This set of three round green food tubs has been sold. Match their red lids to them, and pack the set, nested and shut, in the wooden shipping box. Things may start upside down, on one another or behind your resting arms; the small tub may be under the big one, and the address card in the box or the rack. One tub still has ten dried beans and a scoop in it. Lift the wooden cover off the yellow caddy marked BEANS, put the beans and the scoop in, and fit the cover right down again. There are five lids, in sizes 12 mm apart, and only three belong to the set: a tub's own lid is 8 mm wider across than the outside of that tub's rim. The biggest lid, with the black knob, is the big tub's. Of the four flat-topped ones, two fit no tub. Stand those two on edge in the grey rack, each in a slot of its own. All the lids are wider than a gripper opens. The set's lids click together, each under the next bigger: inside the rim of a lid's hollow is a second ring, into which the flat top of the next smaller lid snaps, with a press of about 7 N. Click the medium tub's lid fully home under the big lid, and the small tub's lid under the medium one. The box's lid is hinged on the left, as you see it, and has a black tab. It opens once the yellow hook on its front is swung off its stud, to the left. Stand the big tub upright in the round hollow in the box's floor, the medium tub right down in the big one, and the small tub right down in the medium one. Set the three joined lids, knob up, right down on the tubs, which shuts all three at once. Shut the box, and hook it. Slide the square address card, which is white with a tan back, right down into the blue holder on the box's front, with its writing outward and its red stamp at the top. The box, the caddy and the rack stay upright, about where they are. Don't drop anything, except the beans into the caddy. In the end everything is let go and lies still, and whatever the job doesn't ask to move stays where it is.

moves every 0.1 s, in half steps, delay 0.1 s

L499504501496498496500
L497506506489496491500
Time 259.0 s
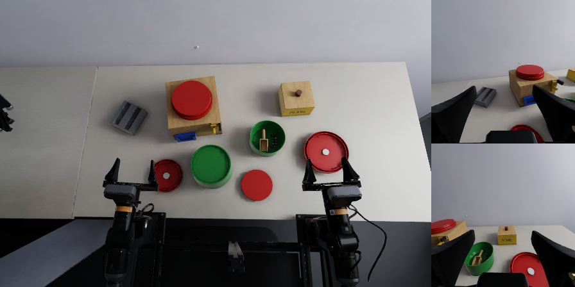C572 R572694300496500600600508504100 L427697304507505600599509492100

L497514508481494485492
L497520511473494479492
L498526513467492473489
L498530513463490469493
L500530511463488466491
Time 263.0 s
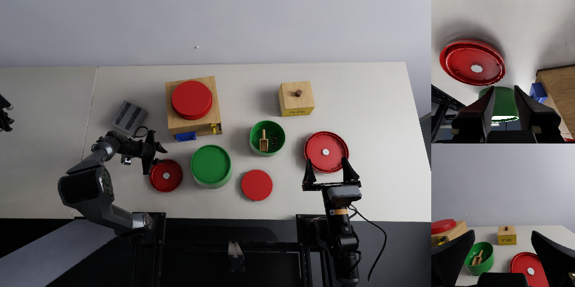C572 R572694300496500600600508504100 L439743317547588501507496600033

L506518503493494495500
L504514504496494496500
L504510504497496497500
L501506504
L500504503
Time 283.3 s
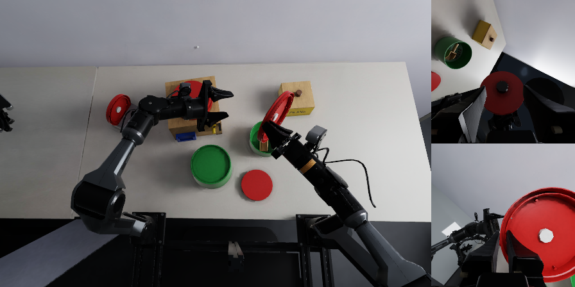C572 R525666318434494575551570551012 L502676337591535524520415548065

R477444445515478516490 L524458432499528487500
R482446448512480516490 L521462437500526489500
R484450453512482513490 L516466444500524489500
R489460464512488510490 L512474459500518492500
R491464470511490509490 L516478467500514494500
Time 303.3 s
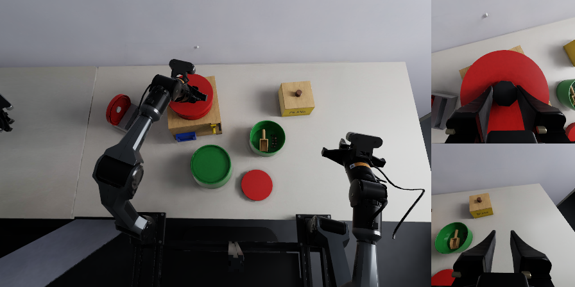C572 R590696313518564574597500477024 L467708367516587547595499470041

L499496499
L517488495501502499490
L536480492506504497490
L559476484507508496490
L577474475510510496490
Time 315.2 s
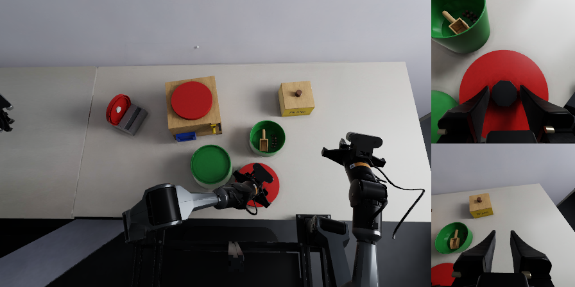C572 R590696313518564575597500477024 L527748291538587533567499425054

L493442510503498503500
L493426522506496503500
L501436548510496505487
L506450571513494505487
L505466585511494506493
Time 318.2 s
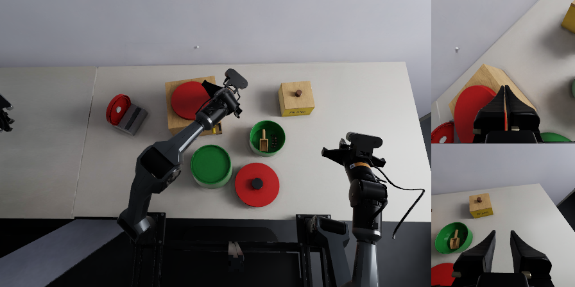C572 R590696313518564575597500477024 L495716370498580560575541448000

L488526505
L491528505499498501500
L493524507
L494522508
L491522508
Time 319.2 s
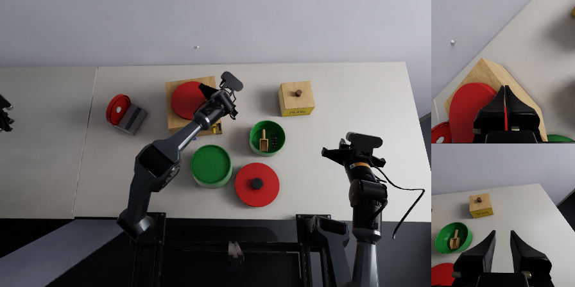C572 R590696313518564575597500477024 L492722370496581559575541448000

L500506506
L500506506
L500506503
L500504503
hold
hold
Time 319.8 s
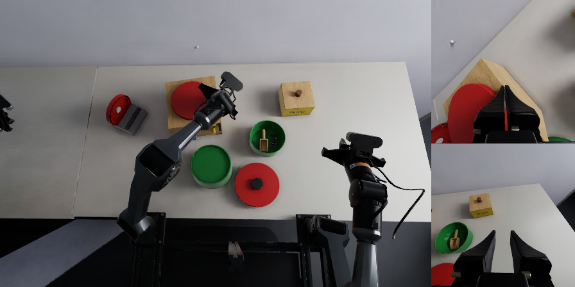C572 R590696313518564575597500477024 L492723370496581559575541448000

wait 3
L493496498499500501500
L485496498
L470496497500502503500
L459496494
L454490494
L451492494
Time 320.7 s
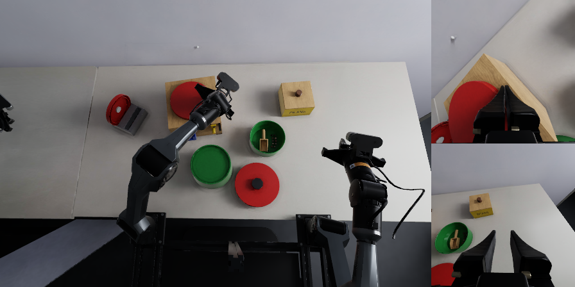C572 R590696313518564575597500477024 L488723370496581558575541448000

L459492494
L465494494
L469494493
L469496493
L469498493
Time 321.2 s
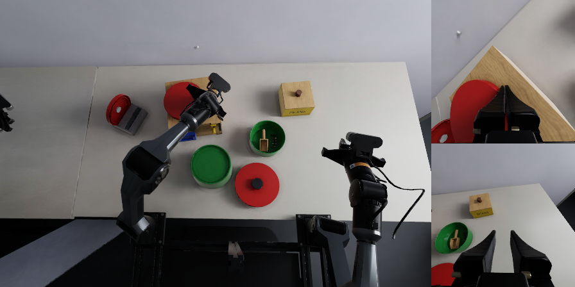C572 R590696313518564575597500477024 L481722370497581559575541448000

L476498495
L476498495
L475498493
L472498493
L475498493
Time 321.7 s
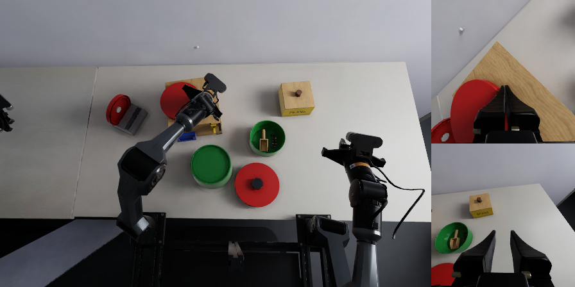C572 R590696313518564575597500477024 L477722370497581559575541448000

L483498494
L486500494
L489498494
L489498494
L489498494
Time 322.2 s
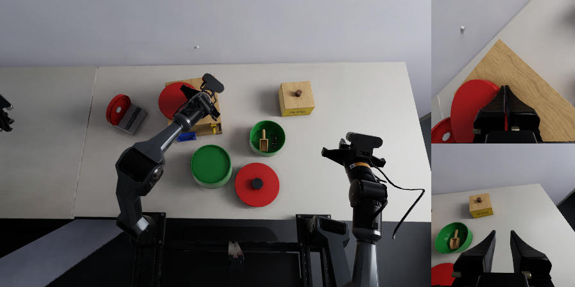C572 R590696313518564575597500477024 L476722369497581559575541448000

L492498494
L494500497
L497500497
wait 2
L503482500
L507462502
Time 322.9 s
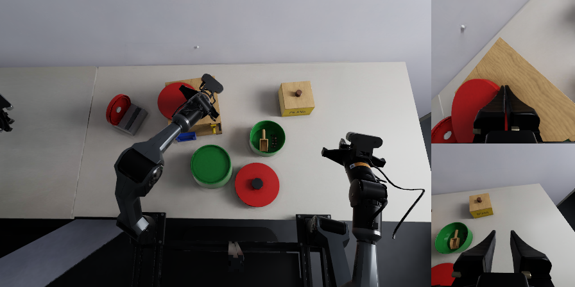C572 R590696313518564575597500477024 L475722369496581559574542447000

L507440502503508500514
L511424500509516498507
L500430500516530496508
L487442498521536497505
L465462494523540501513
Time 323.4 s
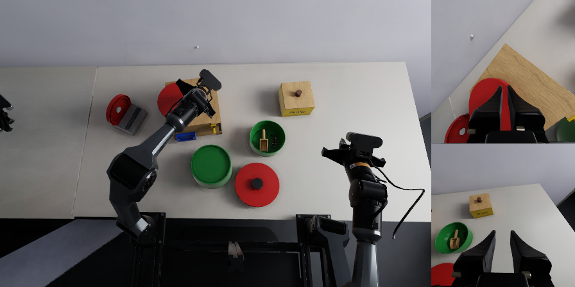C572 R590696313518564575597500477024 L473711368500579561568545442010

L449474489524540505510
L465482494518528505505
L462484491518524505510
L452484487520522506510
L448486482521524508505
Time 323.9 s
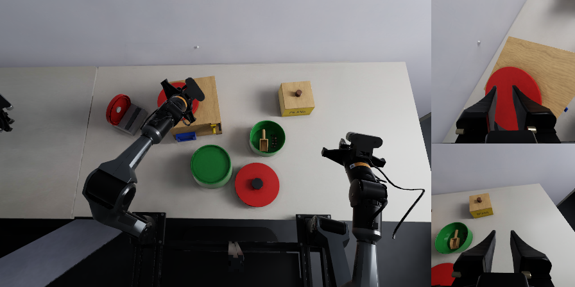C572 R590696313518564575597500477024 L460708364509572569550557434030

L443484479522522509510
L442484475524522511509
L447484475524520511505
L449486471526520514510
L448488467528520515509
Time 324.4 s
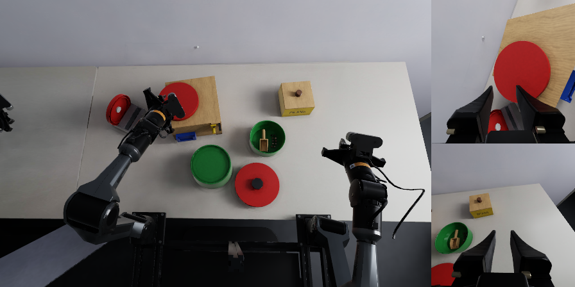C572 R590696313518564575597500477024 L446708358512565575535568435042

L457488471525518512500
L466506472523520517500
L470522468523522519500
L480522475521520516500
L494526481522520518500
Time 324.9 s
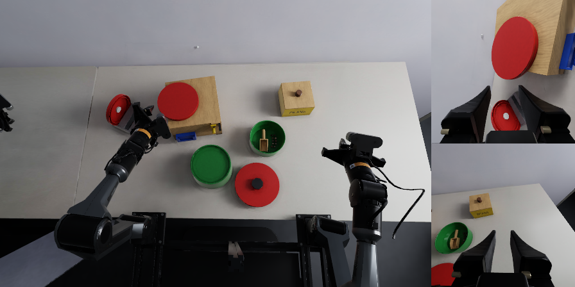C572 R590696313518564575597500477024 L435713348514557581514580441048

L503526489521520514500
L506526492521520514500
L513526493521520511500
L517522495519518509500
L517516498519516509500
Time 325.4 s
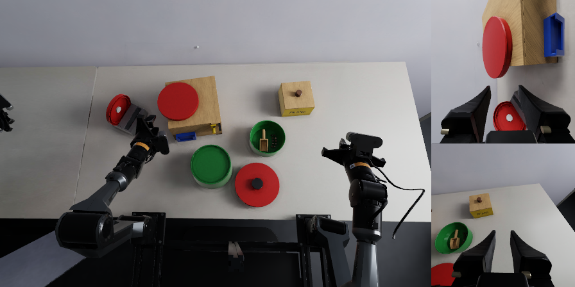C572 R590696313518564575597500477024 L435719344520551584497586449048

L513508502514512506500
L512504510511508503500
L512504516510506502500
L516504518510506502500
L516504518510506502500
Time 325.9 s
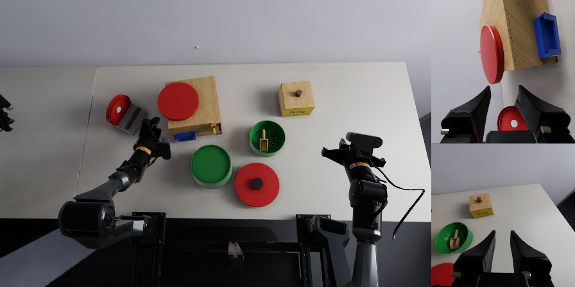C572 R590696313518564575597500477024 L437721344524546586488589456048

L515504519508504500500
L514502515507504499500
L511498512506502497500
L509494510
L508494509
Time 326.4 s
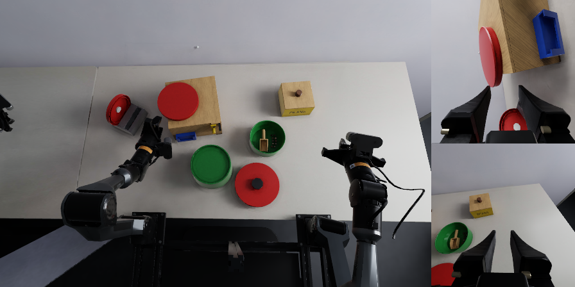C572 R590696313518564575597500477024 L438723345525544586485590458048

L508496509
L508496509
L507494507
L504494507
L501496504
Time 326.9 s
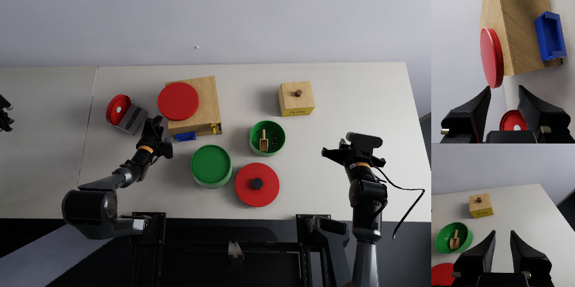C572 R590696313518564575597500477024 L439722346525543587486590459048

hold
hold
hold
L500500506500504500500
L501502510500506500500
L501502516499512499500
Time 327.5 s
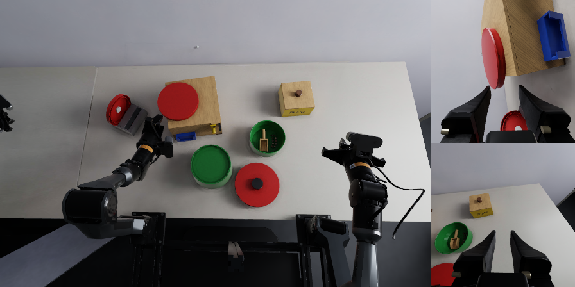C572 R590696313518564575597500477024 L439722347526542587486591460048

L498502521499514499500
L502502528499514499500
L507504529499512499500
L506504527499508499500
L503504519
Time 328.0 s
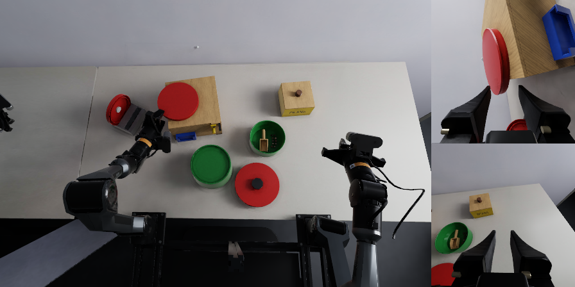C572 R590696313518564575597500477024 L440722352534542584483591461048

L502502514
L502502514
L504504513
L502504514
L505506514
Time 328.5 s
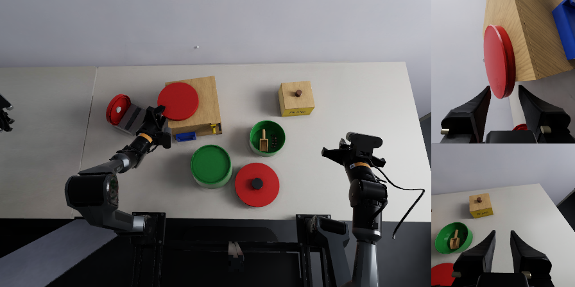C572 R590696313518564575597500477024 L441722356536541584483591462048

L502506509
L500508503
L496508498
L496508498
L496508498
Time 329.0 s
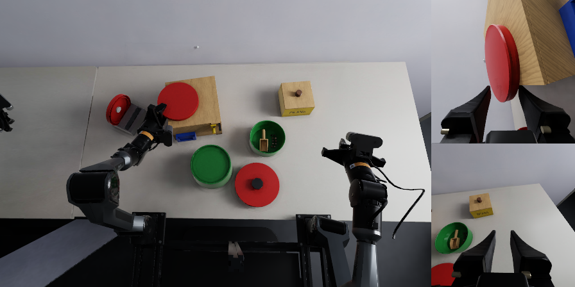C572 R590696313518564575597500477024 L442722358536541584484591463048

L496508498
L497506497
L497504497
hold
hold
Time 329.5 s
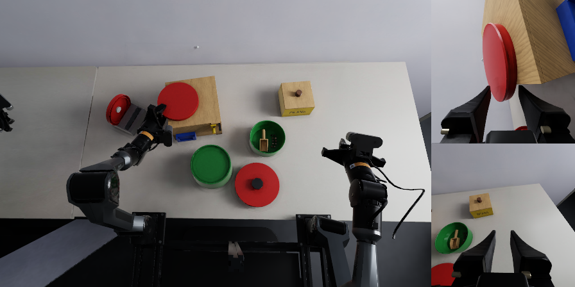C572 R590696313518564575597500477024 L442723358535543583483590461048

L500500500501500499460
L500500500501500499460
L500500500501500499466
L499502499500500500476
L497506497499500501477
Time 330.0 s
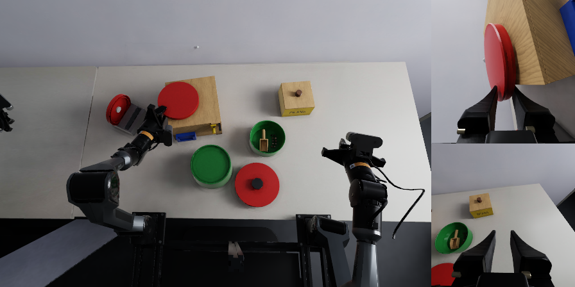C572 R590696313518564575597500477024 L442722358536541584484591462024

L499506496499500501477
L500506497
L500506497
L499506496
L499506496
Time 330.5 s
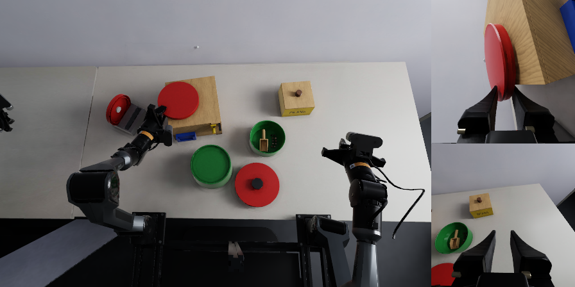C572 R590696313518564575597500477024 L442722358536541584484591463023

L500506497
L500506497
L500504497
L499504499
L499506499
L499504499
L500504497
L500504497
L500504497
L499504499
L499504499
L499504499
L500504497
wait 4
R498496518497498500500 L501476499
R497494535496496501500 L501448499
R493494561491492502507 L500426500
R491494576490490501507 L501408504
R490496566493490501500 L502414509508502500490
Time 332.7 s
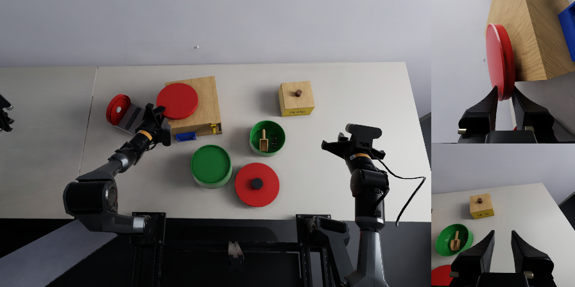C572 R590695319516568572598500479029 L441719356535545582484589458022

R487502569493490501506 L505416512510504499490
R484512574490490501506 L508418512513504499480
R481512583490488501500 L507414513513504499481
R478518583489488502506 L507424513516504499481
R477522581489488500506 L507436513516504499490
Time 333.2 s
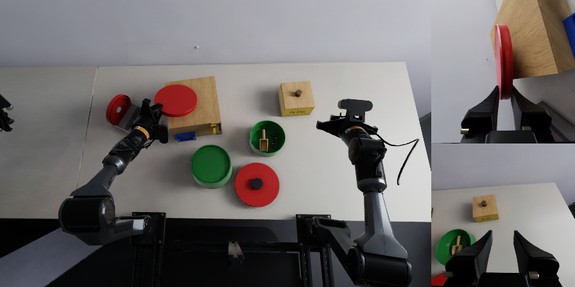C572 R587698335510574566599500486037 L441711356534548581484588455018

R476528580489488500500 L508442514517504498490
R473534574490490501506 L509444516517504498490
R473540571490490501506 L509444516518504499490
R472540570490490501500 L508444514518504499490
R469544570490490501500 L507454513516504499490
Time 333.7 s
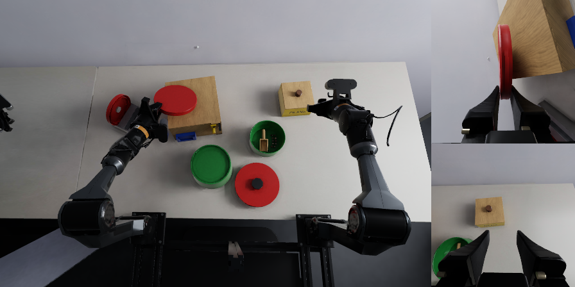C572 R583706351505580560600500493047 L441709356534547582484589456017

R466546567492488500500 L505468509510502499485
R465548562492488500500 L508478506507502496485
R465552559492490500500 L497478508506498497485
R465554557492490500500 L485480511504492499490
R464554552492490500500 L478482512503488500490
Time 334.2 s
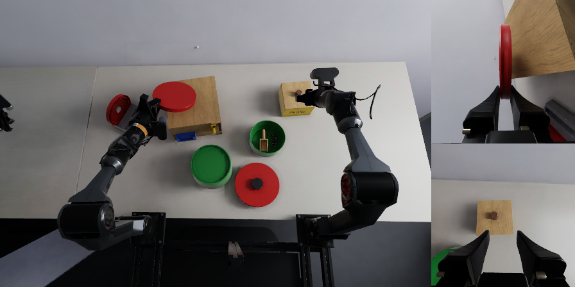C572 R577717365501584554600500499047 L441704358534543584483590461016

R470556547494492500500 L454478518501478501490
R476558544494494500500 L430476521499468501490
R483538529 L443482515499474501490
R488516516 L434482512497472500490
R493498507 L426480511497466500490
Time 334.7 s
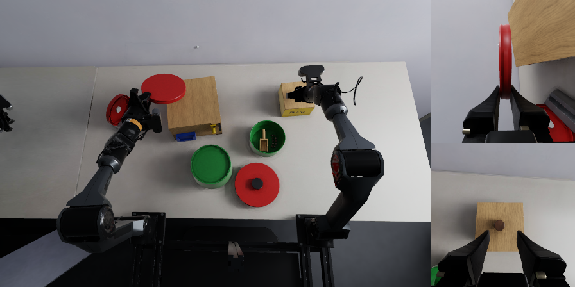C572 R573729373499587549600500503047 L433699361522541589489591461016

R494492505 L430482510496468498490
R494494503 L425480504494464497490
R494494503 L418480500493462495490
R494494503 L432486497493468495490
R496496501 L430488491490466493490
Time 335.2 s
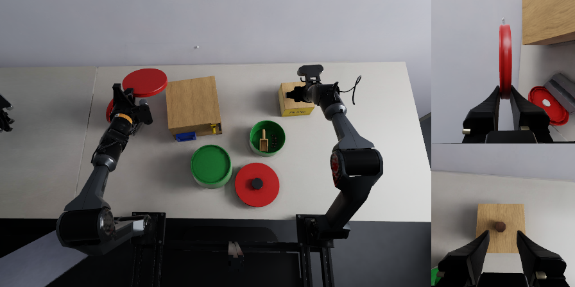C572 R572729373498587549600500503047 L419694363502542591500591458016

L426486484489462491490
L419486474486458485490
L419488468485456481490
L432494462483460475490
L442498458481462474490
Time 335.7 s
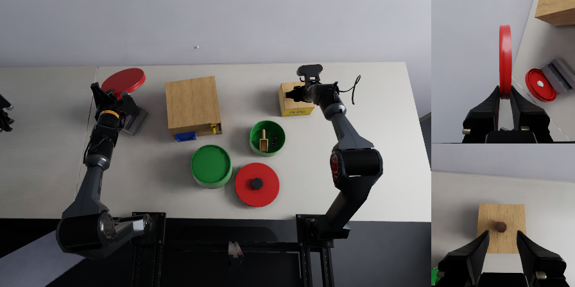C572 R572729373498587549600500504047 L404691360482549585520587454016

L459502456479466471490
L471504454479468468490
L486506453479474462490
L496510452480478461490
L509514456479484460490
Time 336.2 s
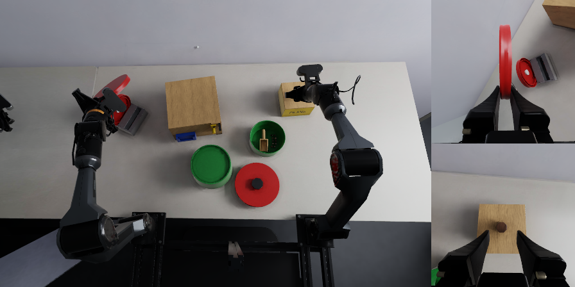C572 R572729373498587549600500504047 L397690351477564573549573451016

L519516461478486458490
L523522466476490457490
L522530471476492457490
L512548481473492456490
L503566489471492459490
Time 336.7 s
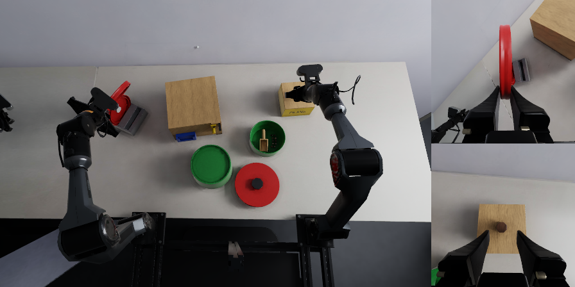C572 R572729373498587549600500504047 L400692344493579561573546450016

L492580500469490458490
L486586508469490458490
L485582516476490459490
L491572519483492464490
L495560518487494468490
